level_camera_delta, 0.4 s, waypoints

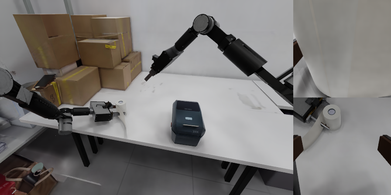R 21 256 622, -56 76 32, 50 0 87, 73. L -159 505 681, 83 31 47, 49 0 -87, 73. Base. Camera 534, 0 52 85, 100 0 0

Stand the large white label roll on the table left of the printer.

R500500500500500500501 L489497494500500500501 B500500500
